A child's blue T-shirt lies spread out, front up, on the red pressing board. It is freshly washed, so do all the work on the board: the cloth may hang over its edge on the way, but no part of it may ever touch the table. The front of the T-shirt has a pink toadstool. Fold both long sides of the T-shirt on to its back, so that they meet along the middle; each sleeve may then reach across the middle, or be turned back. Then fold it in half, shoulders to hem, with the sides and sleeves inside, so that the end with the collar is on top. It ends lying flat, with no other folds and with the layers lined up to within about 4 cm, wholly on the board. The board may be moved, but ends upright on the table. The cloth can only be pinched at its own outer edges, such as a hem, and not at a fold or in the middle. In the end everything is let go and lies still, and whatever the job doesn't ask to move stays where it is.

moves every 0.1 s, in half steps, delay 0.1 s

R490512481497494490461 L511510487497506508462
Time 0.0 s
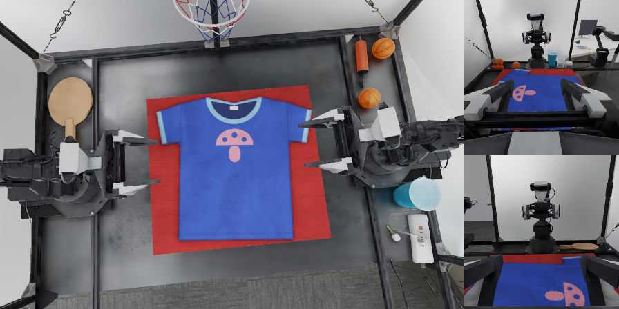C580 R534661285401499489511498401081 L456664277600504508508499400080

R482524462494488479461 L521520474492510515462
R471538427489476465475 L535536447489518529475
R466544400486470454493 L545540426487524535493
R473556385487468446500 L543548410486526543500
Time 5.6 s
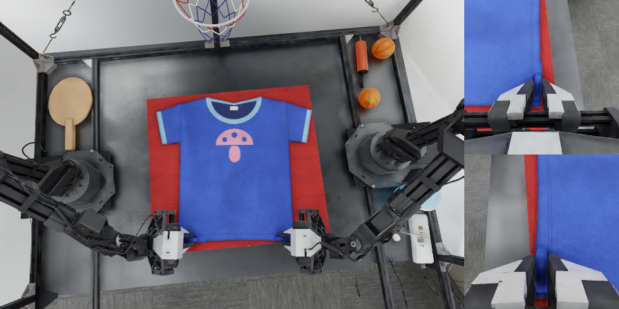C580 R527708231435576497501497400011 L471707231562579498502496400012

R500496504498502500489 L502496502500498500489
R498496504 L502494502
R500496504 L502494502
R500496502 L502494502
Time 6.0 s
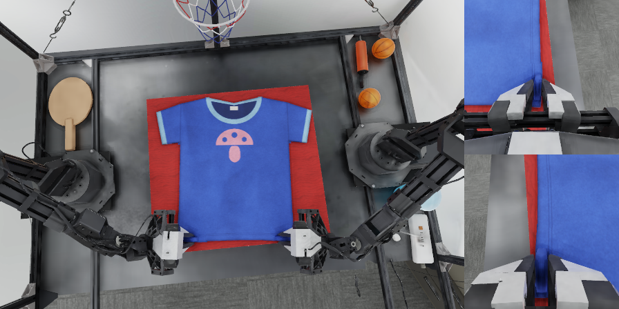C580 R527708231435576497501497400011 L471707231561579498502496400012

R498496502 L502494500
L502494498
L502496498
L502496498
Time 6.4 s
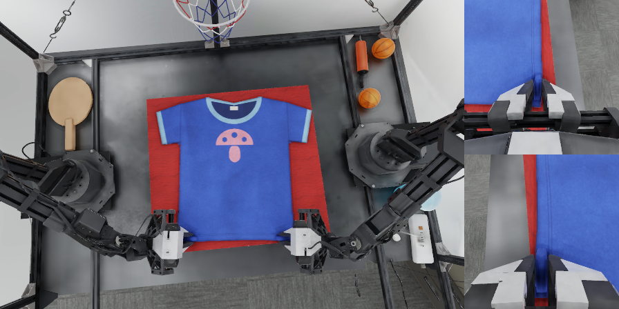C580 R527708231436577497500496400011 L471707231561579499503496400012

L502496498
L502496498
L502496498
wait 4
R501474508496498500490 L501474506496500500490
R500448518492496499490 L501448512490498499490
R499410532484496500490 L502410524484492498490
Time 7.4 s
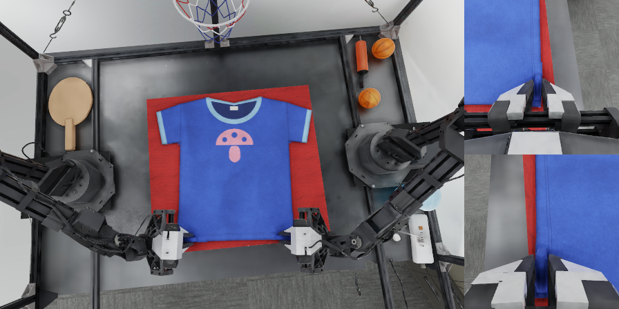C580 R527704232436577495502495400011 L471703231561579497502495400012

R500384542480494500490 L501386532478488500490
R500366540476494500490 L501366528476488500490
R499354530474496499490 L502360524476488500490
R499346512472496499490 L501356510476490500490
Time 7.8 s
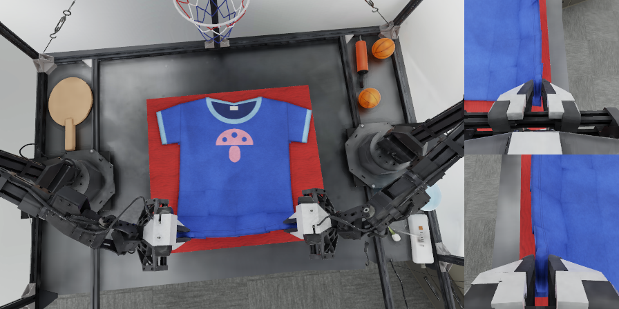C580 R528686240437576486506487401011 L471684236562578492507484401012

R498344500472496499490 L502354500476492500490
R499344486470498499490 L503354488474496499490
R498344476468500499490 L504356482474498499490
R499344466470500499490 L505356474474500499490
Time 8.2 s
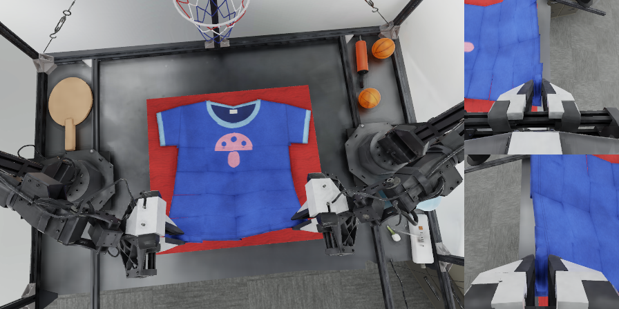C580 R528657241438574472507469405011 L472654235564575481510467406012

R500344462472498499490 L505358468474500499490
R498350458474498497490 L507360465476500500490
R496354455476498498490 L508364463476500500490
R496364457478498498490 L507376465478500500490
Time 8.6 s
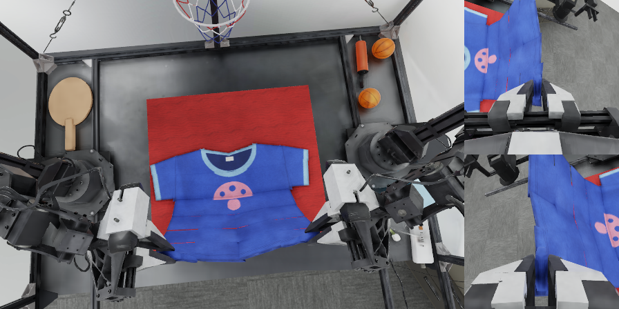C580 R528629236439569461506455411011 L473627230565570470510453412012

R498374458478498498490 L506384464480500500490
R500396462482498498490 L505406468484502500490
R500414464484498498490 L505422468488502501490
R501438466488496499490 L505448474490502501490
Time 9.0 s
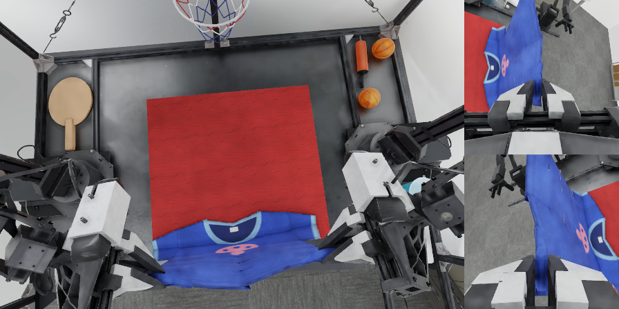C580 R528610232439565455505446416011 L473608225566566463510444417012

R501456470492496499490 L504466480494502501490
R500476478494496499490 L505486486
R500490480 L505498488
R500496482 L505504490
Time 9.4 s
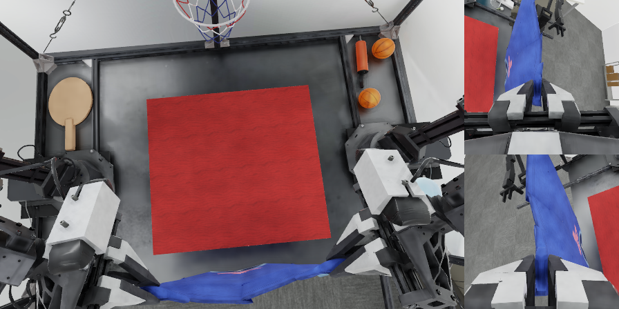C580 R528604230439563453505443418011 L474603224566564462509442419012

R498498484 L505508490
R500498484 L503508490
R500500484 L505508490
R499500488 L505506492
